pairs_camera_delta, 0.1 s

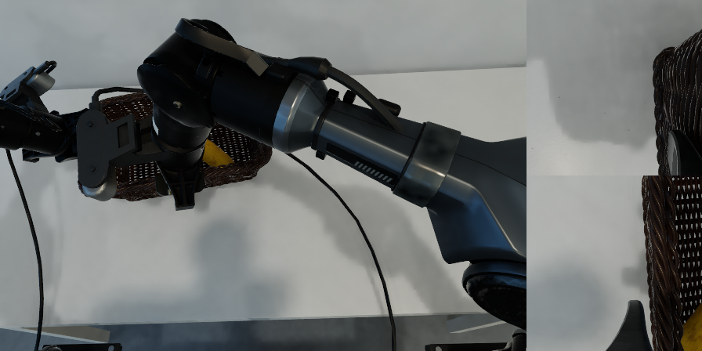R -122 -12 441, -30 29 91, -18 -95 25, 52. L -276 -47 549, 41 16 90, 87 -38 -33, 14. Camera 569, -4 -52 -86

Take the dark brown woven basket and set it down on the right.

R: position x=-1 y=+4 z=+10 rotation rx=+0.1 ry=+0.0 rz=+0.0 grip=-1 | L: position x=+0 y=+0 z=+0 grip=-14
